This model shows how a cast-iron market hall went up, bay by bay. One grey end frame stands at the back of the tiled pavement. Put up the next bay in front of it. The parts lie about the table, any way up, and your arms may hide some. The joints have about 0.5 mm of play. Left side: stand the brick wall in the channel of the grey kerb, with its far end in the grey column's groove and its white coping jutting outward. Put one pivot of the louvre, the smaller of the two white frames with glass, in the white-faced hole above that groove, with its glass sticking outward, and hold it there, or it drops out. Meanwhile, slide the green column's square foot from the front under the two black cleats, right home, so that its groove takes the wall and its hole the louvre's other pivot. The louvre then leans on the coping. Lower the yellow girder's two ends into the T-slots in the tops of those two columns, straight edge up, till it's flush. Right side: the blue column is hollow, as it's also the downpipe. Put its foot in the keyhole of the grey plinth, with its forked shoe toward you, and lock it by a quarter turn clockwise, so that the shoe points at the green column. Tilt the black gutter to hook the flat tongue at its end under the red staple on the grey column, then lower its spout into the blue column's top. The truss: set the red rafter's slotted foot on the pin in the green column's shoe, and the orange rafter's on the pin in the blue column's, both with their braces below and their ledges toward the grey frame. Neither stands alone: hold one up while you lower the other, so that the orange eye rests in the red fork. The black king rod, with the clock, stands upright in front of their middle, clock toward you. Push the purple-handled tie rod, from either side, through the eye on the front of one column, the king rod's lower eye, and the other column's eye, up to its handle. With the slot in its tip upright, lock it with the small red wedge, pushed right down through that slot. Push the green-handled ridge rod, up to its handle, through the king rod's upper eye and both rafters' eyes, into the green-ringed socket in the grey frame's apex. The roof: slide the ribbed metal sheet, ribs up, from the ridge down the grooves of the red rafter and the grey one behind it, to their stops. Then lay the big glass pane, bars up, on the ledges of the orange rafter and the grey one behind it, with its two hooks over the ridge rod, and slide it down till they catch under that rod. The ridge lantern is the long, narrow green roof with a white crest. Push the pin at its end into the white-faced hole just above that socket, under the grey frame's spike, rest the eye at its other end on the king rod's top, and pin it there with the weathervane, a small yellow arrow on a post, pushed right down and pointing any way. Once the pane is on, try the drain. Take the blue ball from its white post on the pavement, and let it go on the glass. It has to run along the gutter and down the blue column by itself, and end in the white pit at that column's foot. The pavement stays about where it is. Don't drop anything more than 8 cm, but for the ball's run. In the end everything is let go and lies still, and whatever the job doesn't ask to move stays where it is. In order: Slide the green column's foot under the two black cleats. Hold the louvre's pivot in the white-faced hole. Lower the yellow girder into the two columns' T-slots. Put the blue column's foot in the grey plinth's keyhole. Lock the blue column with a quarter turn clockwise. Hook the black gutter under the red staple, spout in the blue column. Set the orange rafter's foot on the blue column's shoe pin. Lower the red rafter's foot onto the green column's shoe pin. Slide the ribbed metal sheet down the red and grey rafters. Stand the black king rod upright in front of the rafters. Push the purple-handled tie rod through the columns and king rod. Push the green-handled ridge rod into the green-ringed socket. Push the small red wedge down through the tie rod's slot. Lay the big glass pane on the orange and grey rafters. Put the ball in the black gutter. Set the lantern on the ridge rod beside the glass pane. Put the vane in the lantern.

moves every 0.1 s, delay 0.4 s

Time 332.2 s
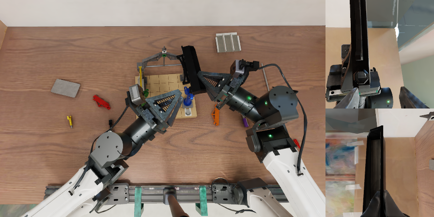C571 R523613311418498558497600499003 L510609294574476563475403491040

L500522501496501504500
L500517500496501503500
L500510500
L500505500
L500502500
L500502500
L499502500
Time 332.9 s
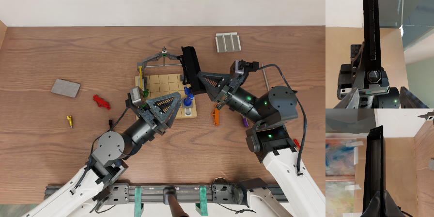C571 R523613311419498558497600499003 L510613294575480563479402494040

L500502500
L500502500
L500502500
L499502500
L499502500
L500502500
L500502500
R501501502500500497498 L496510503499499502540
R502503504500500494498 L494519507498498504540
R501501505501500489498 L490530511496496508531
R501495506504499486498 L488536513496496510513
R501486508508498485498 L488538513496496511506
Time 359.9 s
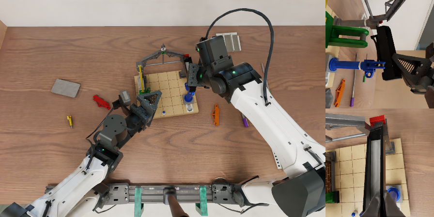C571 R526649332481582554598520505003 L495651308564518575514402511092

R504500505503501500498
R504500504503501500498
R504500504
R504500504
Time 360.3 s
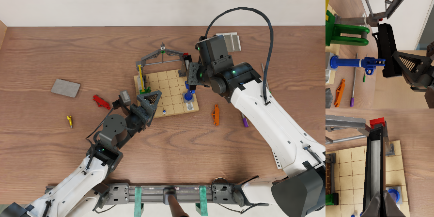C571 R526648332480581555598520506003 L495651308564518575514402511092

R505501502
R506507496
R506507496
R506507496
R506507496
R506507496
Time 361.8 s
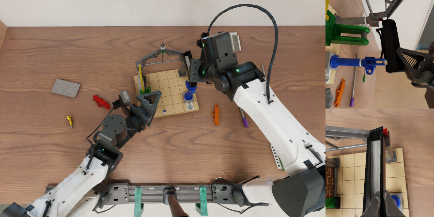C571 R526647335476579557597522511003 L495651308564518575514402511092

R504506503500497497498
R505506503500497496498
R504508502498498497498
R504510501497500498498
R501509501497501500498
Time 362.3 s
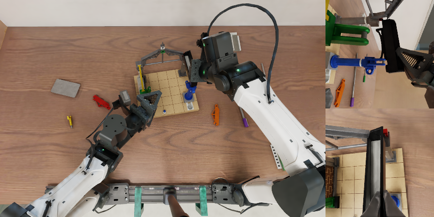C571 R526647335476579557597521512003 L495651308564518575514402511092

R500508502496502502498
R500507503497502502498
R501505504498503502498
R502506504498502500498
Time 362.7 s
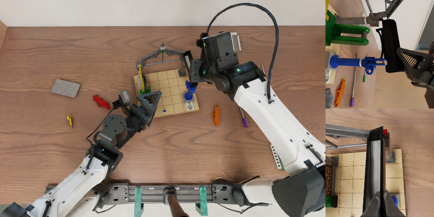C571 R526647335476579557597520513003 L495651308564518575514402511092

R504507505499501499498
R504508504498499498498
R503510503498498497498
R501509503498498498498
R499509503498498499498
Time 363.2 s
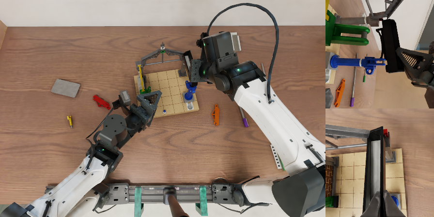C571 R526647335476579557597521513003 L495651308564518575514402511092

R500507504498500500498
R500506506498502501498
R502506506498503501498
R504506505498504501498
R503507504498502500498
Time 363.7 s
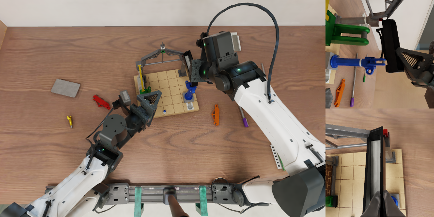C571 R527646336476579557597520513003 L495651308564518575514402511092

R502508503498500499498
R502508503
R502508504
R502508504
R502508503
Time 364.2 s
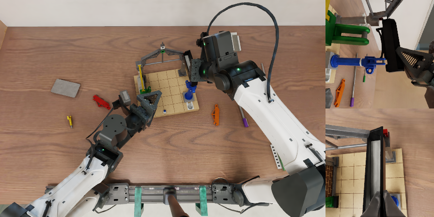C571 R526646336476579557597521513003 L495651308564518575514402511092

R502508504
R502508504
R502508504
R502508504
R502508504
R502507504
R502508504
R502508504
R502508503
R501507501
R501506498
R501507498498502500498
R502508498497503500498
R500508498497502500498
R498507499497501501498
R499505500499499499498
R499503502501498498498
R501504502501497497498
R504504502500497495498
R503506501499498497498
R502508501497500498498
R499508501497501500498
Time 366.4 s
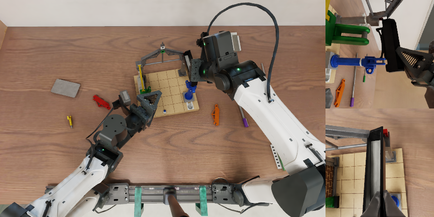C571 R526646336476579557597521513003 L495651308564518575514402511092

R497507501497502502498
R498505502498503503498
R498503504499503503498
R501503504499502500498
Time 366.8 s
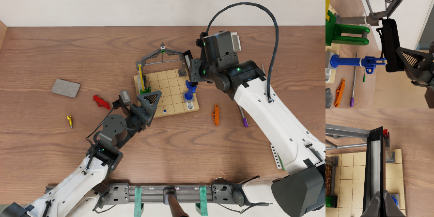C571 R526646336476579557597520514003 L495651308564518575514402511092

R503504505499501498498
R503506504499499497498
R502508503499497496498
R500508503499497497498
R497507503499497498498
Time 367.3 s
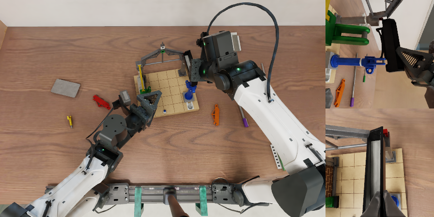C571 R526646336476579557597521513003 L495651308564518575514402511092

R497505505499500500498
R498503506499502502498
R500503506499504502498
R503504506498505502498
R502505505498502500498
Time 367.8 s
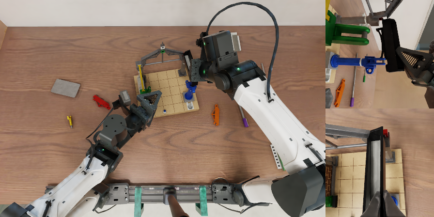C571 R526646336476579557597520514003 L495651308564518575514402511092

R500506504499500499498
R500506504
R501506504
R501506504
R501506503
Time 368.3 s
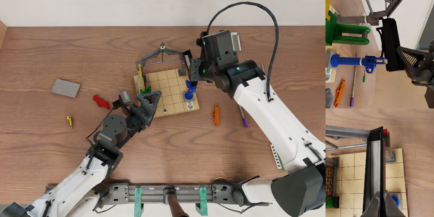C571 R526646336476579557597521513003 L495651308564518575514402511092

R501506503
R501506503
R501506504
R501506503
R501506503
R501506504
R501506503
R501506504
R501506504
R502507500
R504508496499499499498
R506509496499501499498
R507509496499502499498
R506509493498501499498
R505510491497500499498
R503509492498499499498
R501508492498497499498
R503507493499497498498
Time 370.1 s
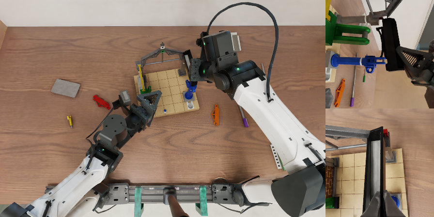C571 R526647336476578557597521513003 L495651308564518575514402511092

R504506494500497497498
R505507493500498497498
R507508491498500497498
R506509489497501499498
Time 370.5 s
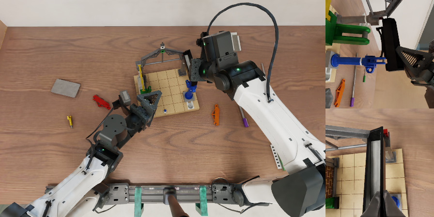C571 R526647336475578557597521513003 L495651308564518575514402511092

R505510487495502500498
R503509487496502501498
R501507487496501502498
R502507489497500501498
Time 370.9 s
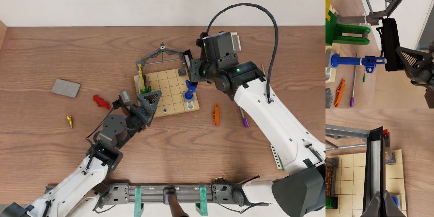C571 R526647336475578558597520514003 L495651308564518575514402511092

R504506491499499499498
R504507490498499498498
R504508489497499498498
R504507489497499498498
R504507489497499498498
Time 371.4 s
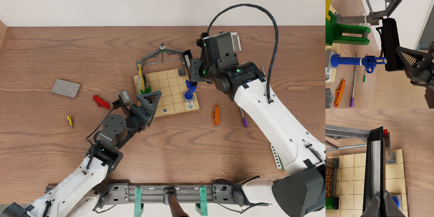C571 R526647336475577558597521513003 L495651308564518575514402511092

R504507489497499498498
R504507489497499498498
R504507489497499498498
R504507489497499498498
R503505491
R502502493
R501501496
R500501498
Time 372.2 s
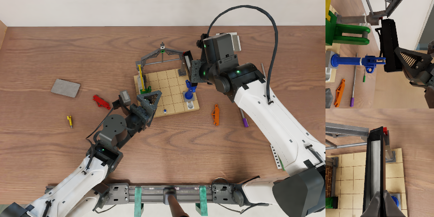C571 R527648335476578557597520513003 L495651308564518575514402511092

hold
hold
hold
hold
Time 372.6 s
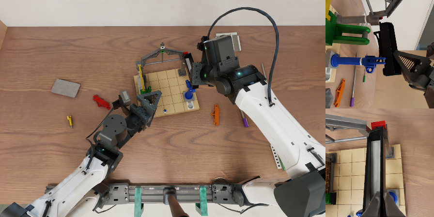C571 R527648334476579557597520514003 L495651308564518575514402511092

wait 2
R499501502
R499501505
R499501505
R499501505
R498501505
R499501505
R499501505
R499501505
R499501505
R499501505
R499500505
R499497504
R499496504
R499495504
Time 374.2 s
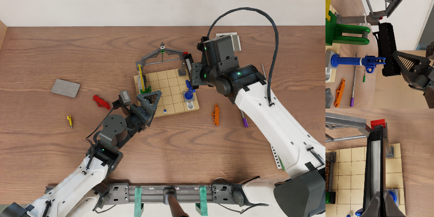C571 R527649334476580556597519514003 L495651308564518575514402511092

R499495504
R499496504
R499496504
R499493505502500502498
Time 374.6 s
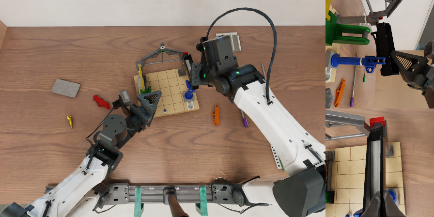C571 R527650334477580555597519514003 L495651308564518575514402511092

R498491506503501502498
R499493505502501502498
R499496504
R499496504
R499496504
R499496503
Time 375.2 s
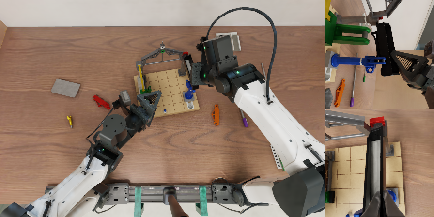C571 R527650334476580555597520513003 L495651308564518575514402511092

R499496503
R499496503
R499496503
R499496503
R499496503
R499496503
R500496503
R500497503
R499497503
R499497503
R499497503
R499493504
R498490505503500501498
R498493505
R499495503502500500498
R499497503
R499496503
R499496503
R499496503
R499497503
R499496503
R499497503
R499497503
R499497503
R499497503
R499497503
R499497503
R499497503
R499497503
R499493504
R498488506503500501498
R498491505
R499494504502500501498
R499497503
R499497503
R499497503
R499497503
R499497503
R499497502
R499497502
R499497503
R499497502
R499497502
R499497503
R499497503
R499497502
R499497502
R499497503
R500496504501500500498
R500496504
R500496505
R500496505
R500496505
R500496505
R500496505
R500496505
R500496505
R500496505
R500496505
R500496505
R500496505
R500496505
R500496505
R500496504
R500496504
R500496506
R499496507
R499496506
R500496504
R500496504
R500496504
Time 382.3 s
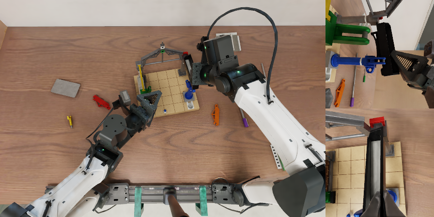C571 R527650334476580554597520513003 L495651308564518575514402511092

R500496504
R500496504
R500496504
R500496504
R500496504
R500496504
R500496504
R500496504
R500496504
R500496504
R500496504
R500493506503500500498
R499490507504500500498
R499493506503500500498
R500495504
R500496504502500500498
R500497504
R500496504
R500497504
R500496504
R500496504
R500496504
R500496504
R500496504
R500496504
R500496504
R500496504
R500496504
R500496504
R500496507
R499496510
R499496510
R499496512
R500496512
R500496511
R500496511
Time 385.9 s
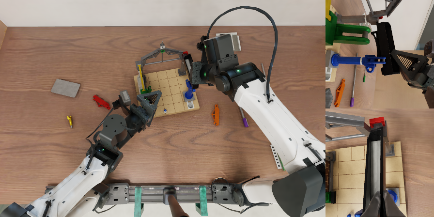C571 R527649335476580554597521513003 L495651308564518575514402511092

R500497512
R501497511
R501497509
R500497508
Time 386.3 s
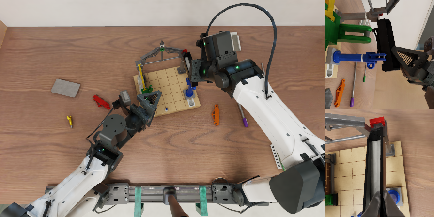C571 R527649337475580554597521513003 L495651308564518575514402511092

R500497508
R500497507
R500497507
R500497507
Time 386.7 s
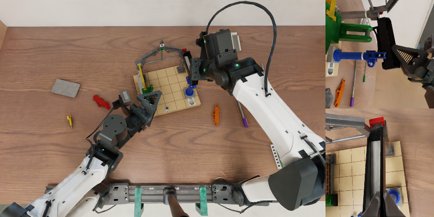C571 R527649338475580554597521515003 L495651308564518575514402511092

R500497507
R500497507
R500497507
R500497507
R500497507
R500497507
R500497507
R500497507
R500497507
R501497500
R502497494503502500498
R502498494502503500498
R503500495501504501498
R501499495501504501498
R499498495501503501498
R500497497502502500498
R501495498503501499498
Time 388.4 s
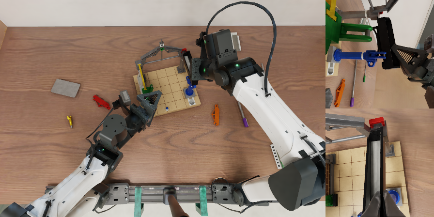C571 R527649338475580554597520515003 L495651308564518575514402511092

R502495499503500498498
R504496499504500498498
R503497499503501498498
R503499498501502499498
R501499498501502500498
R499498499501503501498
R499496500502503502498
R500495502502504502498
R502495502503503501498
R503496503503502499498
R503497502502501498498
R502499501502500497498
R500498502502500498498
R499498502
R499496504502501500498
R499494505503503501498
R501495505502504501498
R503496505502505501498
R502496505502503500498
R501497504502502500498
R501497504
R501497504
R501497504
R501497504
R501497504
R501497504
R501497504
R501497504
R501497504
R501497504
R501497504
R501497504
R501497504
R501498501502498500498
R501500498502494500498
R502501497501496500498
R502502497500499501498
R499502497500499501498
R496501497501498501498
R497499498502496500498
R498497500504495499498
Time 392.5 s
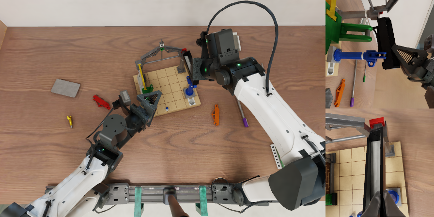C571 R527649338473580554596521517003 L495651308564518575514402511092

R501497501504495498498
R503498501504496497498
R502500500502498498498
R500502499500499500498
R497502499500501502498
R494501499499502504498
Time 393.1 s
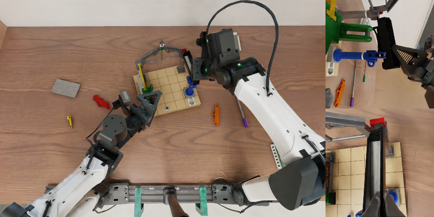C571 R528649338473580554596519520003 L495651308564518575514402511092

R495499500500502504498
R496497502501502504498
R499497503502501501498
R501498503503500499498
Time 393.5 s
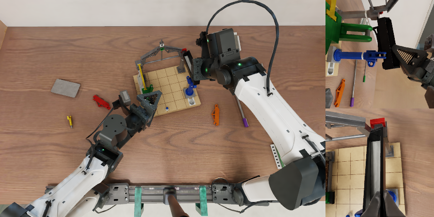C571 R528649338473580554596519519003 L495651308564518575514402511092

R500500502502498498498
R500502501502496497498
R497502502502496498498
R494501501501496499498
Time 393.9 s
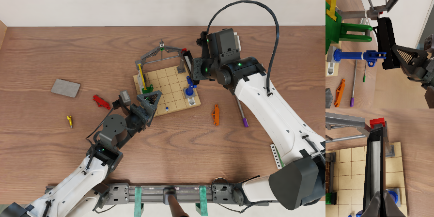C571 R528649338473580554596520518003 L495651308564518575514402511092

R495499503501499501498
R495497505502501503498
R498497505501503503498
R500498505501504503498
R498499504501502502498
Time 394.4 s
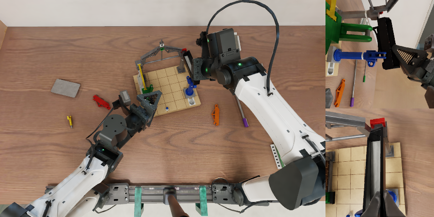C571 R528649338473580554596519520003 L495651308564518575514402511092

R497500503501499500498
R497499504
R497499504
R497499504
R497499504
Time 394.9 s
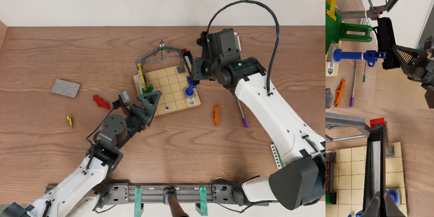C571 R528649338473580554596520519003 L495651308564518575514402511092

R497499504
R497499504
R497499504
R497499504
R497499504
R497499504
R497499504
R497499504
R497499504
R499499499
R500499495501500500498
R502498492
R503497489500500500498
R504493490
R504488492499499499498
R503485494
R503484497
R501496495497498499498
R501507495495498498498
R499513496494498498498
R500516494493498497498
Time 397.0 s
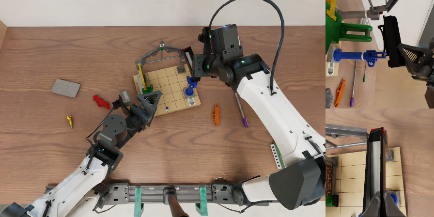C571 R528643340472577557596521519003 L495651308564518575514402511092

R500514491493498497498
R501511489494498497498
R501510489495498498498
R501511489495498498498
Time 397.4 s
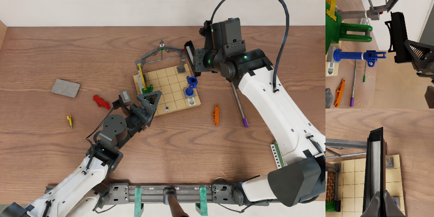C571 R528642343472577557596521518003 L495651308564518575514402511092

R501512488494498498498
R501512488494498498498
R501511488495498498498
R501511488495498498498
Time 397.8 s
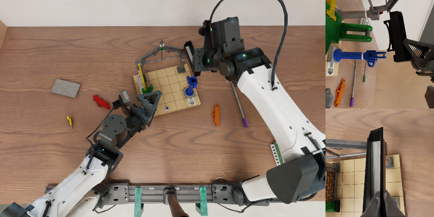C571 R528642343472577557596521518003 L495651308564518575514402511092

R501512488494498498498
R501512488494498498498
R501512488495498498498
R501512488495498498498
R501512488494498498498
R501512488494498498498
R501511488495498498498
R501512488494498498498
R501512488494498498498
R501511488495498498498
R501511488495498498498
R501512488494498498498
R501512488494498498498
R501511488495498498498
R501511488495498498498
R501512488494498498498
R501512488494498498498
R501512488494498498498
R501512488494498498498
R501512488495498498498
R500509491496498499498
R499508492497499499498
R499508492497499499498
R499508492497499499498
R499508492497499499498
R499508492497499499498
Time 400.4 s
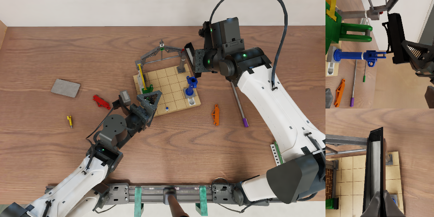C571 R528643342473579556596520519003 L495651308564518575514402511092

R499508492497499499498
R500508492497499499498
R500507494497499499498
R500505495
R500503497
R499503497
R499503497
R499503497
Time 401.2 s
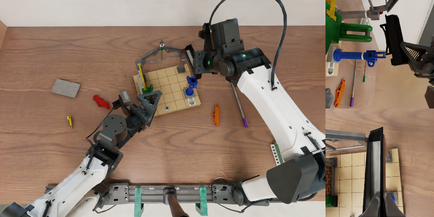C571 R529644341474580554596519518003 L495651308564518575514402511092

R500503497
R499503497
R499503497
R499503497
R499503497
R499503497
R500505496
R501508495498500500498
R501506496
R499498500
R498491502502500501498
R498491502
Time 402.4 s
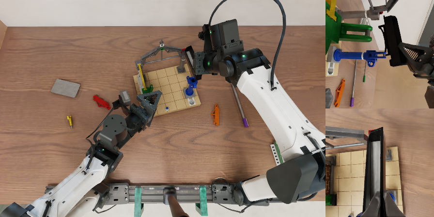C571 R529646340474581552596519518003 L495651308564518575514402511092

R499491503
R499491503
R499491503
R498491502
R498491503
R499491503
R499491503
R499491503
R498491502
R498491502
R499491503
R499491503
R497493502
R495496502
R495498503502499502498
R494499503
R494501505
R495503506
R495504505
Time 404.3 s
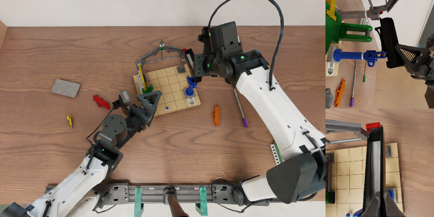C571 R529647340474581552597519518003 L495651308564518575514402511092

R496504505
R496504505
R496503504
R496503504
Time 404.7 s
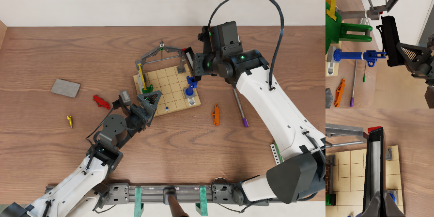C571 R529647340473581553596520519003 L495651308564518575514402511092

R496503504
R496503504
R496503504
R496503504
R497503503
R497502502
R497501502
R497501502
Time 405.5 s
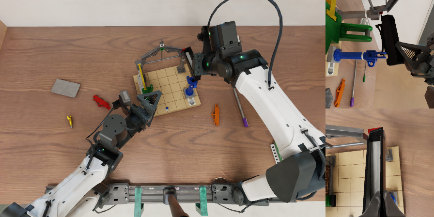C571 R528647341473581553596520519003 L495651308564518575514402511092

R497501502
R497501502
R497501502
R498501502
R498501501
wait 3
